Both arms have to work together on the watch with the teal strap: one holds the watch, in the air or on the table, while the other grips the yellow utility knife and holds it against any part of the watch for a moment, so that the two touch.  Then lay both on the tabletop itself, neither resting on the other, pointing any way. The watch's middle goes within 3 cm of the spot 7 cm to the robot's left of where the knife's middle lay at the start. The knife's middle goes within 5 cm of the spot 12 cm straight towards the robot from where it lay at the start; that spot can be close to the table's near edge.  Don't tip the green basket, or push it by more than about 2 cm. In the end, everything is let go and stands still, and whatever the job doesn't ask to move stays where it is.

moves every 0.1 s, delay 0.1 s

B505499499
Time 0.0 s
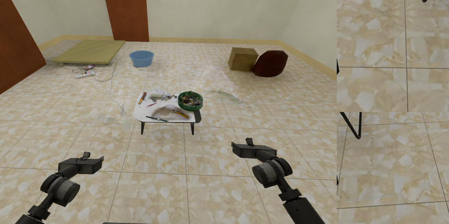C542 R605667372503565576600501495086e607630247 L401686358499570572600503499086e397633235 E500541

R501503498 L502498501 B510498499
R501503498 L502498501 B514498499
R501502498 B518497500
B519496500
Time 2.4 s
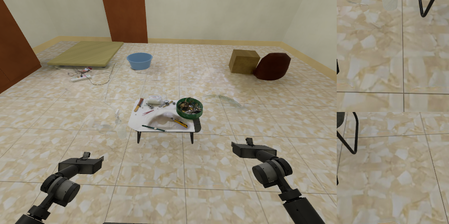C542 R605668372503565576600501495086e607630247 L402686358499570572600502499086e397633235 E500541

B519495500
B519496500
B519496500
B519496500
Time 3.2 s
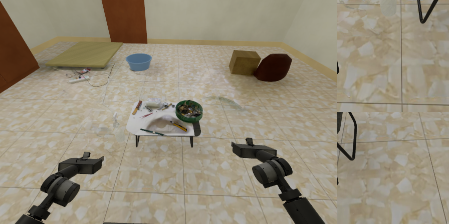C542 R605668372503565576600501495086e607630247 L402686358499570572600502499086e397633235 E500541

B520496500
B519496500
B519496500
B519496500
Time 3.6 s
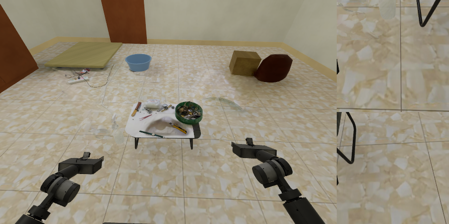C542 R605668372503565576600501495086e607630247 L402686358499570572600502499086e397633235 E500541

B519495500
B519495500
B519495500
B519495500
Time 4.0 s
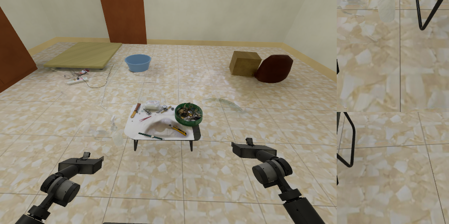C542 R605668372503565576600501495086e607630247 L402686358499570572600502499086e397633235 E500541

B519496500
B519496500
B519496500
B519495500
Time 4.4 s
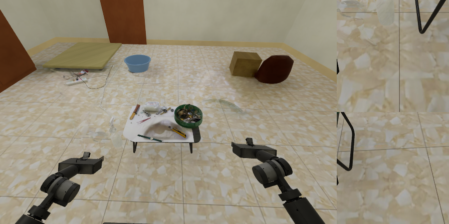C542 R605668372503565576600501495086e607630247 L402686358499570572600502499086e397633235 E500541

B520495500
B520495500
B520495500
B519496500
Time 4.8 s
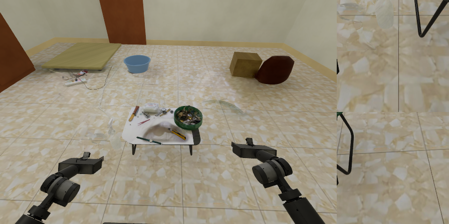C542 R605668372503565576600501495086e607630247 L402686358499570572600502499086e397633235 E500541

B519496500
B519496500
B519496500
B519495500
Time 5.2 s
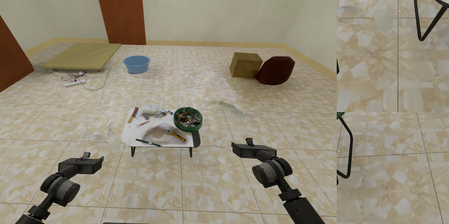C542 R605668372503565576600501495086e607630247 L402686358499570572600502499086e397633235 E500541

B519495500
B519495500
B519495500
B519496500
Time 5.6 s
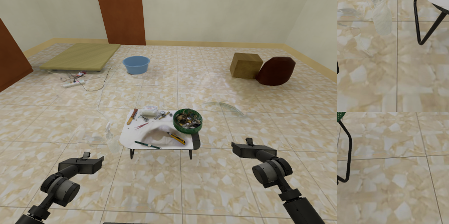C542 R605668372503565576600501495086e607630247 L402686358499570572600502499086e397633235 E500541

B519496500
B519496500
B519495500
B519495500
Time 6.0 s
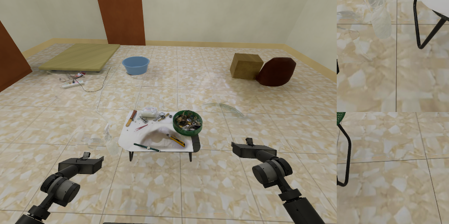C542 R605668372503565576600501495086e607630247 L402686358499570572600502499086e397633235 E500541

B520495499
B520496500
B520496500
B519496500
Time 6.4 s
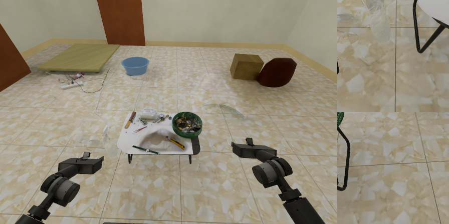C542 R605668372503565576600501495086e607630247 L402686358499570572600502499086e397633235 E500541

B519495500
B519495500
B519495500
B519495500
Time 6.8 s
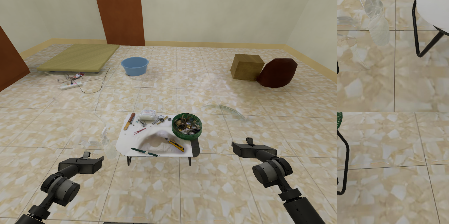C542 R605668372503565576600501495086e607630247 L402686358499570572600502499086e397633235 E500541

B519496500
B519496500
B519496500
B519496500
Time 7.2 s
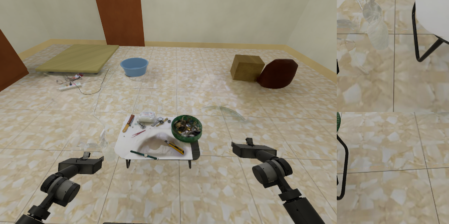C542 R605668372503565576600501495086e607630247 L402686358499570572600502499086e397633235 E500541

B519495500
B519495500
B519495500
B520495500
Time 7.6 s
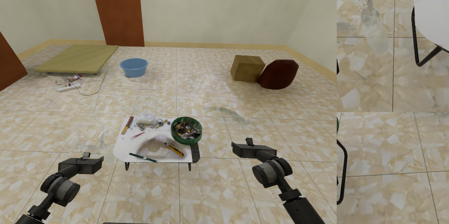C542 R605668372503565576600501495086e607630247 L402686358499570572600502499086e397633235 E500541

B520496500
B520496500
B519496500
B519495500
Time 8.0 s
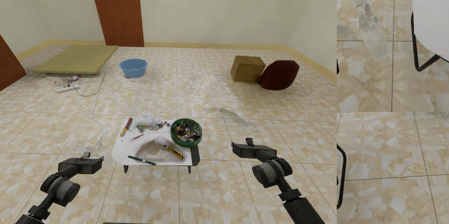C542 R605668372503565576600501495086e607630247 L402686358499570572600502499086e397633235 E500541

B519495500
B519495500
B519495500
B519496500
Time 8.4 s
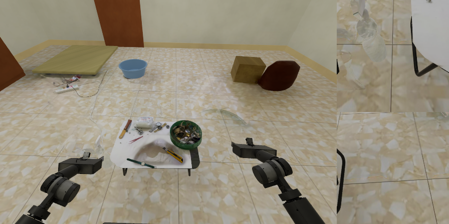C542 R605668372503565576600501495086e607630247 L402686358499570572600502499086e397633235 E500541

B519496500
B519496500
B519496500
B519495500
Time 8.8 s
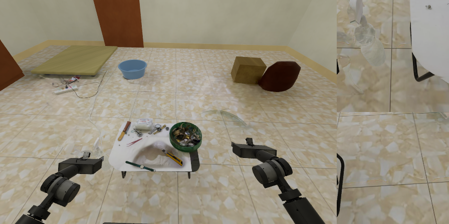C542 R605668372503565576600501495086e607630247 L402686358499570572600502499086e397633235 E500541

B519495500
B520495500
B520495500
B520496500
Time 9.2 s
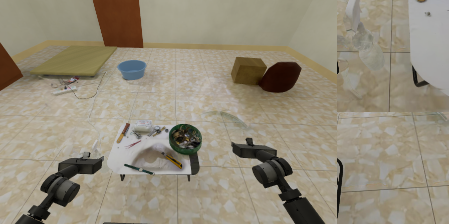C542 R605668372503565576600501495086e607630247 L402686358499570572600502499086e397633235 E500541

B519496500
B519496500
B519495500
B519495500
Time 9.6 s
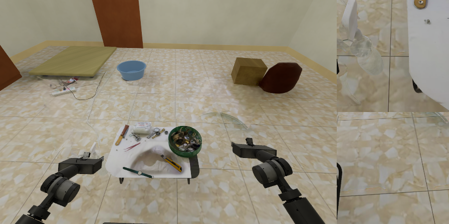C542 R605668372503565576600501495086e607630247 L402686358499570572600502499086e397633235 E500541

B519495500
B519495500
B519496500
B519496500
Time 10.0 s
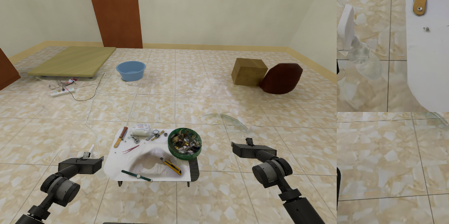C542 R605668372503565576600501495086e607630247 L402686358499570572600502499086e397633235 E500541

B519496500
B519496500
B519495500
B519495500
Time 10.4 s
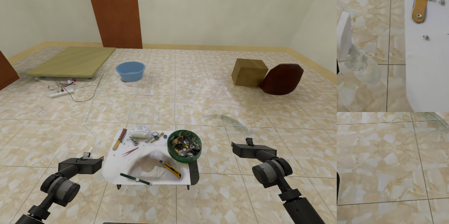C542 R605668372503565576600501495086e607630247 L402686358499570572600502499086e397633235 E500541

B520495500
B520495500
B520496500
B519496500
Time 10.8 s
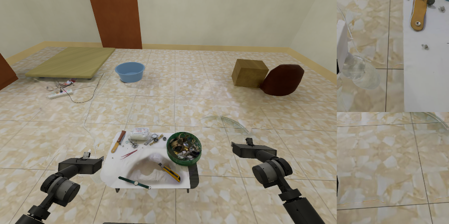C542 R605668372503565576600501495086e607630247 L402686358499570572600502499086e397633235 E500541

B519496500
B519495500
B519495500
B519495500
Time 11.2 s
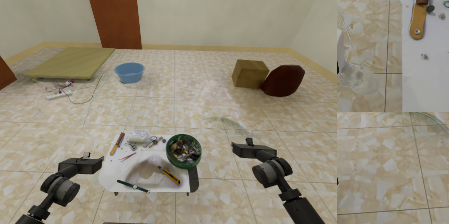C542 R605668372503565576600501495086e607630247 L402686358499570572600502499086e397633235 E500541

B519495500
B519496500
B519496500
B519496500
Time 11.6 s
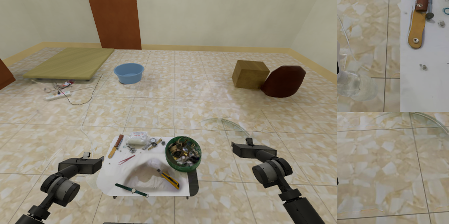C542 R605668372503565576600501495086e607630247 L402686358499570572600502499086e397633235 E500541

B519496500
B519495500
B519495500
B520495500
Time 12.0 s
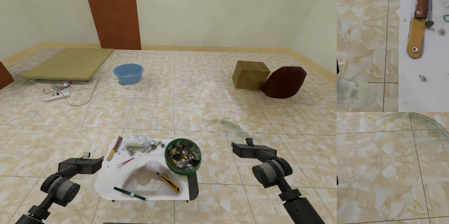C542 R605668372503565576600501495086e607630247 L402686358499570572600502499086e397633235 E500541

B520495500
B520496500
B514496500
B509497500
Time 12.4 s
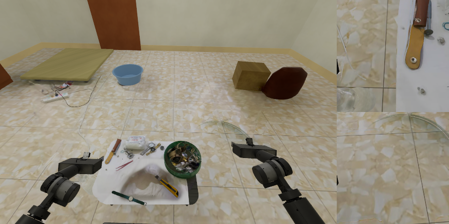C542 R605668372503565576600501495086e607630247 L402686358499570572600502499086e397633235 E500541

hold
hold
hold
hold
E500615
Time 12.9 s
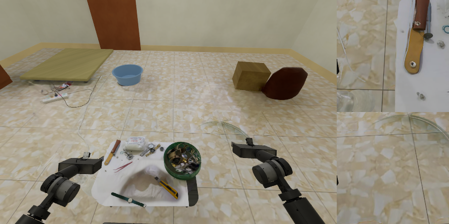C542 R605668372503565576600501495086e607630247 L402686358499570572600502499086e397633235 E500544

E500615
E500572
E500519
hold
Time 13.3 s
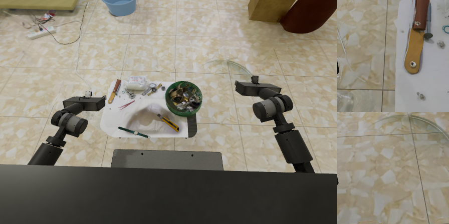C564 R605660371504565576600501494086e607622245 L402679358500570572600502498086e396625235 E500564

hold
R495500498499503502471 L503499498499503501467
R490500495498506504471 L507497496498505502467
R482500492497509506488e490500501 L511495492497509503488
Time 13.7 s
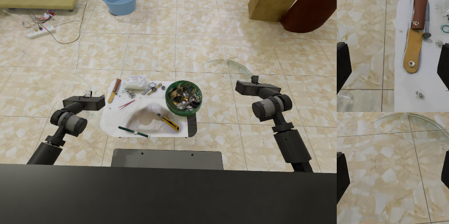C564 R604661369505567574599503490061e604623246 L404678358501570571600503495057e394625235 E500564

R477501490497512508500e485500502 L514494490497512504500
R471501486495516509500 L517494486496515506500
R466501483494519512500 L521493484495518507500
R462501483495520513500 L522494483494518507500
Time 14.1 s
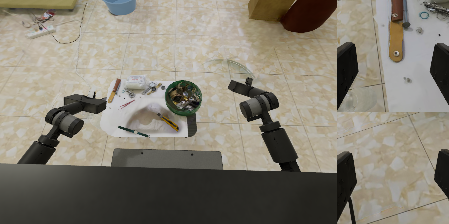C564 R594661365511572569594515469058e596623247 L410676353509574566597510476055e387624236 E500564

R463501483494520513500e475495508 L523494482494518507500
R463501483494520513500e482493512 L523494483495519507500
R465502484494519512500 L522495483495519507500
R463503483494519512500 L522496483494518507500
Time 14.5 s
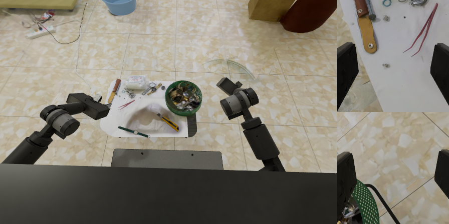C564 R579662358515580558575529441058e583620250 L420673345518581556585516449055e378621241 E500564

R462502483494520512500 L523496483494518507500
R463503483494520513500e492492515 L523497483495519507500
R463503483494519513500 L523498483495519507500
R465504483494519512500 L523499483495518507500
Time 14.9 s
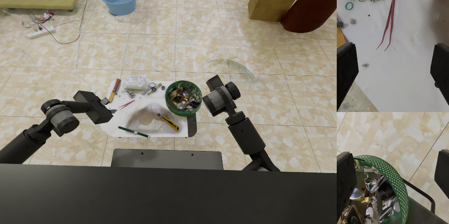C564 R563664351515587546547535419058e575617255 L429672337523587543565519427055e374618249 E500564

R464504483494519512500 L523500483495518507500
R464504483494519512500 L523501483495519507500
R464505483494519512500 L523501483495519507500
R464506484494519512500 L523503483494518507500
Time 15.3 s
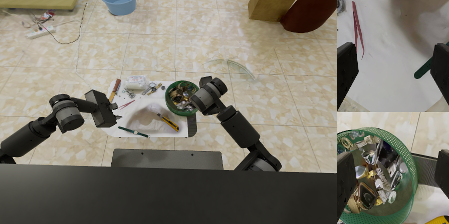C564 R547666344509593534513533407058e574613261 L439672329524592530540519410055e375616259 E500564

R464506484494520513500 L523505484494518508500
R465507483494520513500 L522507484495519507500
R465508483494519513500 L522508484495519507500
R465510484495519512500 L521511485495518507500
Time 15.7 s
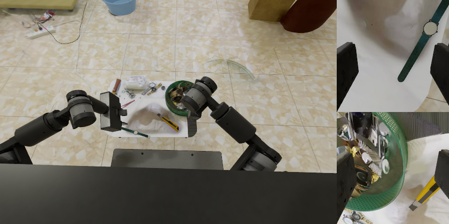C564 R532669337499597525478524405058e573610266 L448675322519597516512514402055e382614269 E500564

R465511484495519512500 L520514486495518507500e531504510
R466514484494519513500 L517518488494519507500e534506505
R467516484494520513500 L516521488494518507500
R474518487495516511500 L511520493496515505500
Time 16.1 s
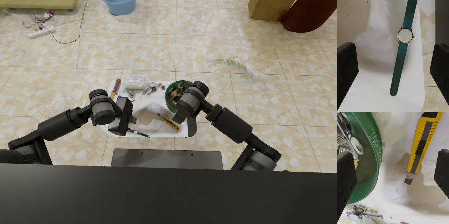C564 R517674331487597519447509416058e573609267 L456682316511599503482505402055e393615273 E500564

R481519491496512508500 L506518496496512504500
R489516495498507504500e505500503 L502514498498506503500e520507492
R495513497e506498506 L502510500e517511484
R499508499 L502506498
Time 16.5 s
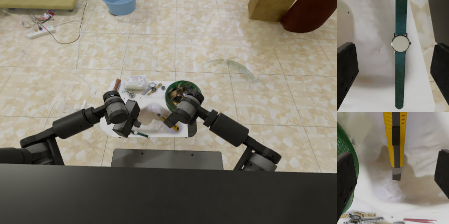C564 R509681327479596517435500424058e573610266 L458689314505600498468500405055e400615275 E500564

R500502500 L501502500
hold
hold
hold
R497506500500500500491 L498504498500500500485
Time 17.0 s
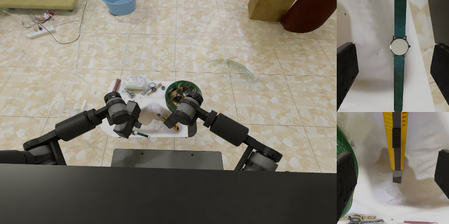C564 R509682327480596517435500424058e573609267 L458690314505600498469500405055e402617272 E500564

R494512501500499500491 L496507497500500500485
R494522501 L496514498500499500494
R497529501e499494508 L497520499e506507487
R498532500500499500500e498493508 L498522499e509507487
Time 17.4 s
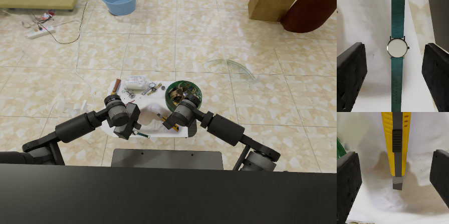C564 R507689327479596517435500424050e572608267 L457694314506600498469500405041e402617271 E500564

R501532501 L500522498
R500525501 L500517500
R499518500 L500513500
R500510501 L500508500
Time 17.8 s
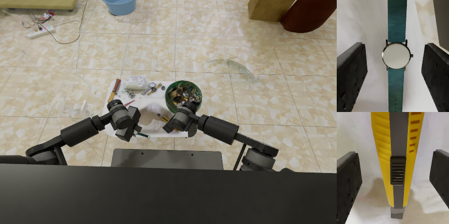C564 R507701327479596517436500423050e570606269 L457702313505600498469500405041e404619268 E500564

R500505501 L500505500
R500503500 L500503500e505502496
L500502500e505502496
R500501500500500500460 L501501499500500500460
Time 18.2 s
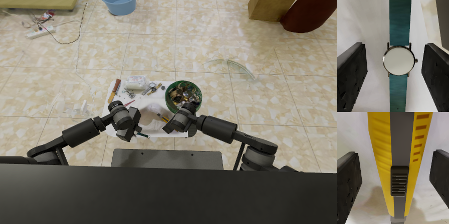C564 R507703327479596517436500423050e569604271 L457704314506600498469500405041e405619267 E500564

R499500500499500500460e501497504 L501500500500500500460
R499500500499500500472e502498504 L500500498499499499479
R501500500500500500473 L500498500500500500479
R500500500500500500473 L500500500500500500479
